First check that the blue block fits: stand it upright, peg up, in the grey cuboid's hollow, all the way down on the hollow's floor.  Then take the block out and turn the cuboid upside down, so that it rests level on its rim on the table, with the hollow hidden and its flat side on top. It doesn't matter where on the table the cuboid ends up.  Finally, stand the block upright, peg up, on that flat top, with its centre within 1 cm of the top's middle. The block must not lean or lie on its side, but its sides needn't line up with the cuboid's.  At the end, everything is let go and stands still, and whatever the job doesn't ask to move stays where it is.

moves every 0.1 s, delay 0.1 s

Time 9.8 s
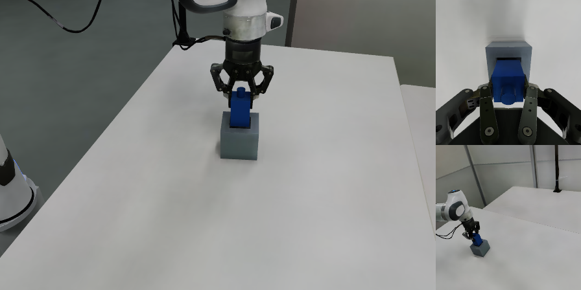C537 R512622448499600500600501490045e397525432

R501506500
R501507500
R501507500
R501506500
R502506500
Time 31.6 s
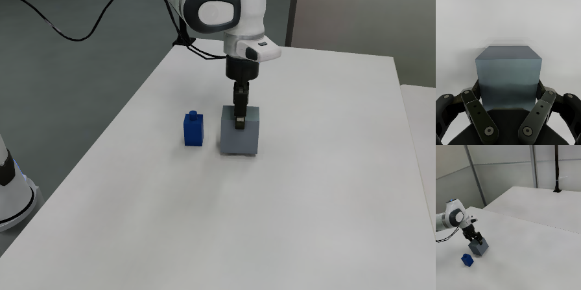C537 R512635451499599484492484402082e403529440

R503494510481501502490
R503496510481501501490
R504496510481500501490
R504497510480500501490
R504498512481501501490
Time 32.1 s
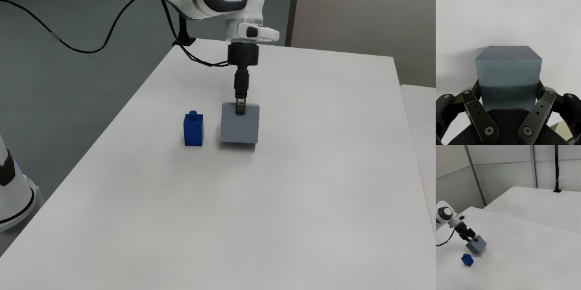C537 R513634457496587451493451413082e409536451

R503499511481500501490
R504499510481500502490
R504501511481500501490
R504503512481501501490
R503504510481500501490
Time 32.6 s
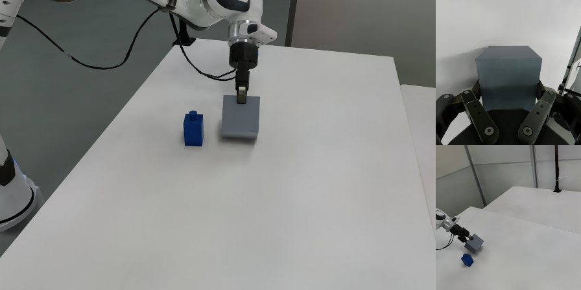C537 R513635464493562422495422438082e417553466

R504504510482500501490
R503504508487500501490
R503503506491500501490
R503502502497500501490
R502501501
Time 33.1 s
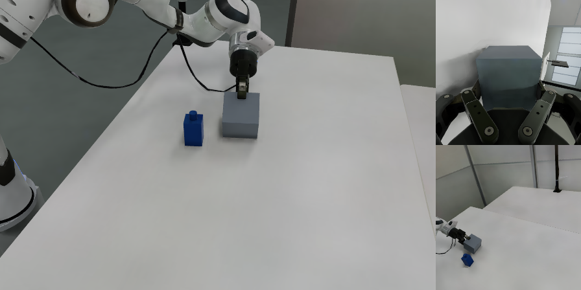C537 R514637468492543410497410457082e421568476

R501501500501500500514
R501501500501500500507
R501504504501500500507
R501507507
R501508510
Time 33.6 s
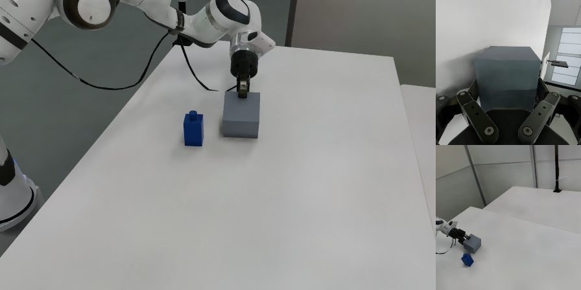C537 R514638469492544411497410456088e422570476

R500507510
R500503507
R500501506
R501500507
R500501508
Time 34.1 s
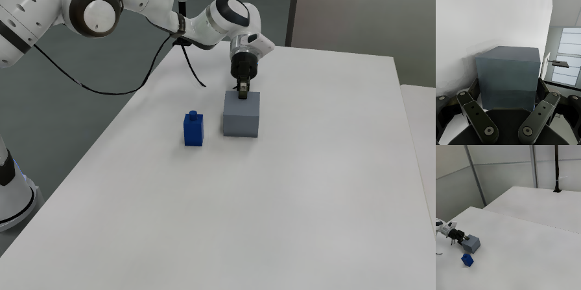C537 R515640473492544411497410456088e422575478

R500501508
R500500507
R501499508
R500499506
R499500503
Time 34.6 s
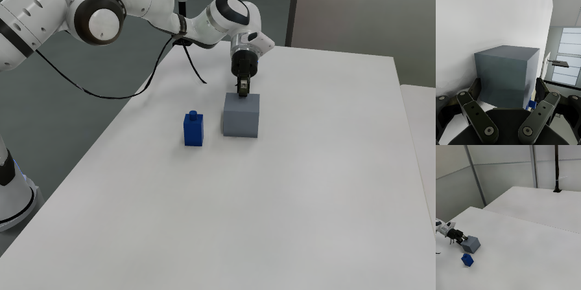C537 R515641476492544411497410456088e423579479

hold
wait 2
R500492500505500499500
R500484500510500499500
R499475500516500499500
R498474499518500499500
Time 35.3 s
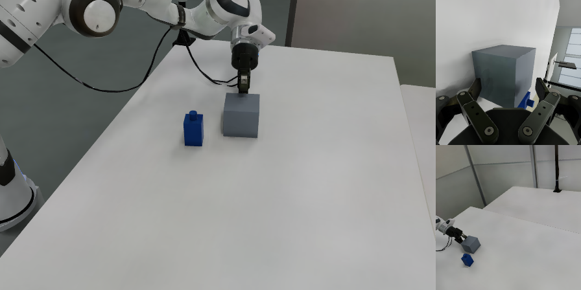C537 R515636477493553416496415447088e421572477

R496479498518500498500
R494481497517500498500
R490485495517500498485
R487487492518500499485
R480493487518499499489
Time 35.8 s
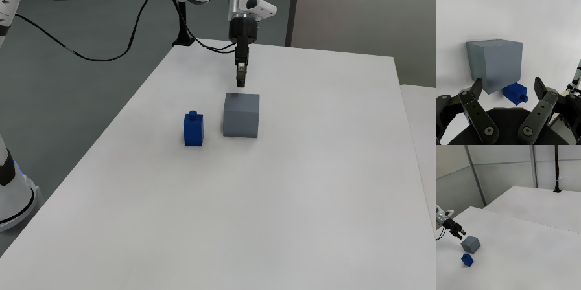C537 R513624476494578438494437422080e413546463

R475497484518499498500
R470503482517499498500
R470504481517499498500
R480504487511500499500
R479504488511500499500
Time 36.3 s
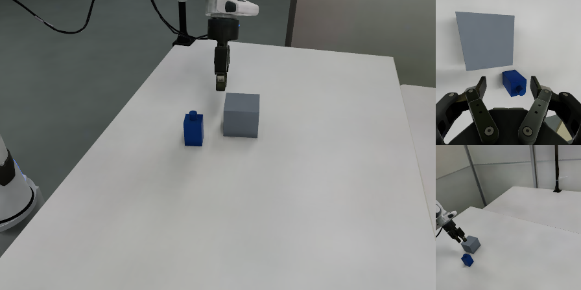C537 R500622466497593464492464407074e396526445

R477504489513499499500
R479502485512499498500
R482501486510500498500
R486505496509500499500
R486506492508499499500
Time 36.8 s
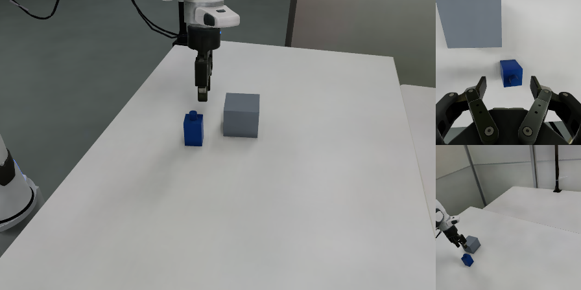C537 R489624460499599485492485401074e382520436

R488502491507499499500
R492501497505499500500
R496503498504499500500
R497505498503500499500
R496506498504500499500
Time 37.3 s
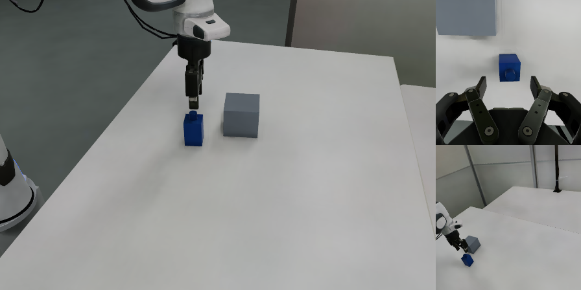C537 R485625457499600494492494400074e376518433

R496505498504500500500
R497505498504500500500
R498504498503499499500
R498503500
hold
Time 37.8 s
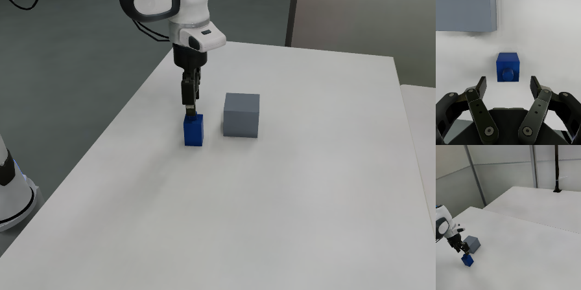C537 R483628456500600500492500400074e375518432

hold
hold
R501508501500500500494
R501516501500500500494
R501522501500500500495
R501519500
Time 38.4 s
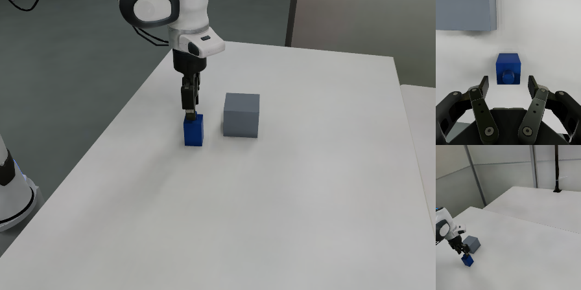C537 R483632456500600500492500400068e376518432

R501513500
R501511500
R501508500
R500508500
R500507500
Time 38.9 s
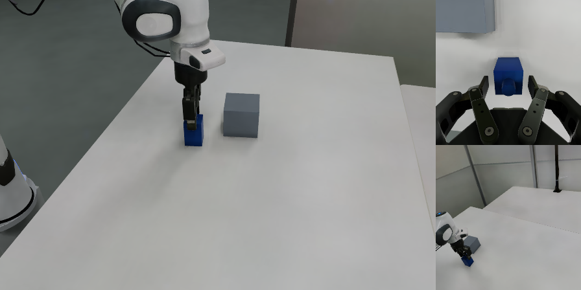C537 R483639456500600500492500400068e380519433

R500508500
R501508501
R501506501
R500503500500500500460
R500501500500500500460
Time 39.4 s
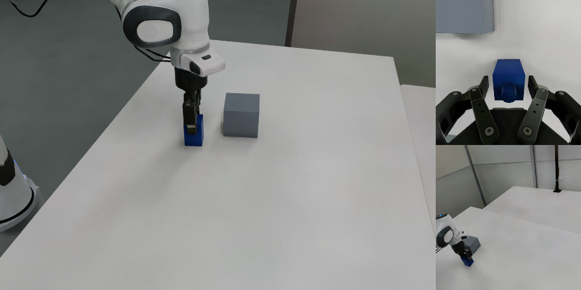C537 R483642456500600500492500400064e381519434

R500500500500500500460
R500500500500500500460
R500500500500500500460
R500500500500500500460
R500487500500500500460
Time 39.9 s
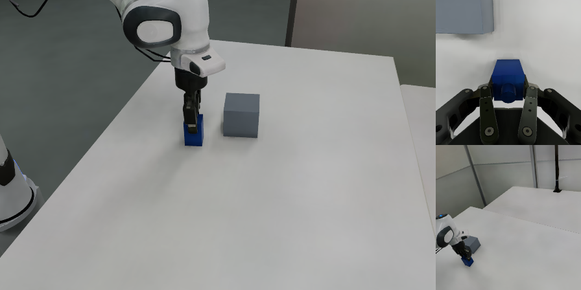C537 R483642456500600500492500400045e380519433

R500474500
R499456500
R499449499
R513456505
R526466511
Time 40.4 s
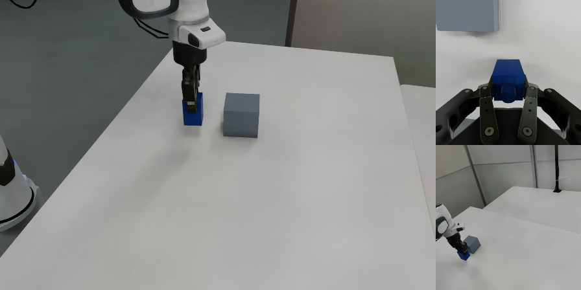C537 R484624457501600501492501400045e375518432

R534487515
R533499515
R531503514
R529500514
R526499513
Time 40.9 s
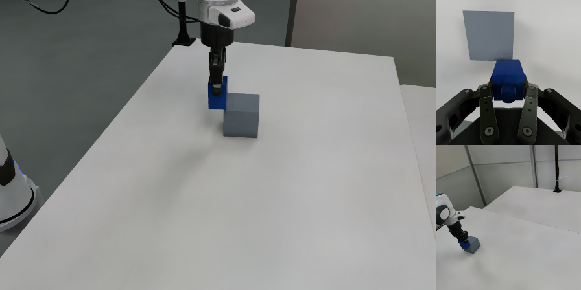C537 R502619465501600500492500400045e388522437

R521500510
R517500508
R512499505
R510499504
R508499504
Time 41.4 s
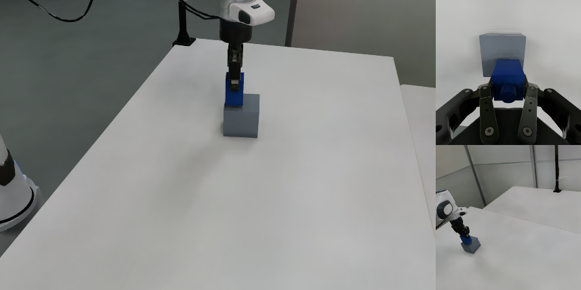C537 R510619468500600500492500400045e396525440

R508500504
R507500504
R507500503
R507499503
R506499503
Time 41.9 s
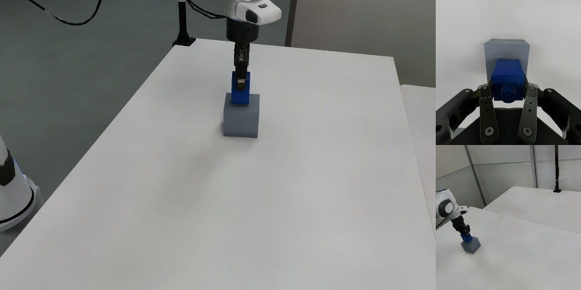C537 R514619470500600500492500400045e399527441

R503500502
hold
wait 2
R500502500
R500505500
R500508500
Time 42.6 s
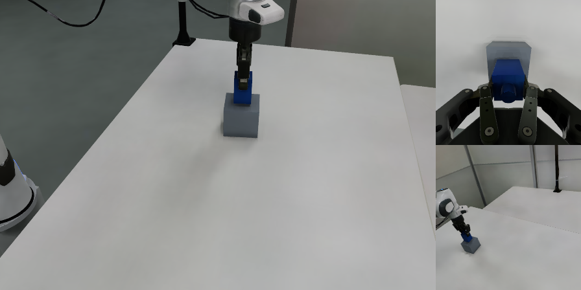C537 R514620471500600500492500400045e400528441

R501506500
R501502500
hold
hold
hold
R500500500500500500540
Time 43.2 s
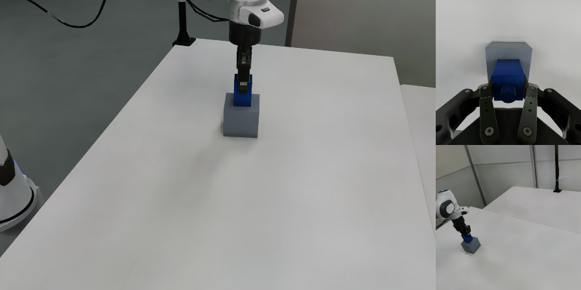C537 R515622471500600500492500400045e401528442

R500500500500500500540
R500500500500500500540
R500500500500500500535
R500488500500500500526
R500476500500500500517
